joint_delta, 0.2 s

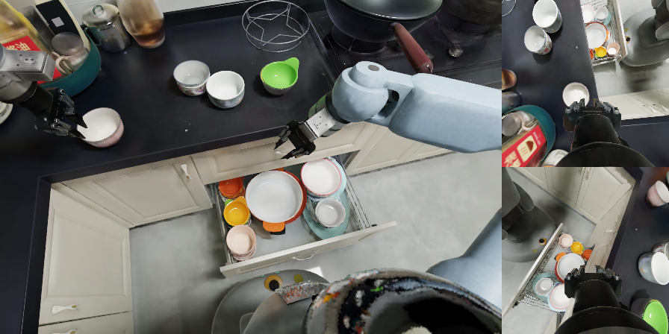R joints -116 -39 102 111 36 -25 -61, 442 -72 757, 19 36 -91, 85 41 34, 30. L joints 86 55 -49 -65 -52 -11 81, 547 393 874, 15 -5 -99, -97 20 -16, 26. Camera 117 89 1379, 43 -10 -90, -24 -97 0

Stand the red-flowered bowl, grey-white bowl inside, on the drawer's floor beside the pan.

R516421536417551456486505 L493515528501483491491501
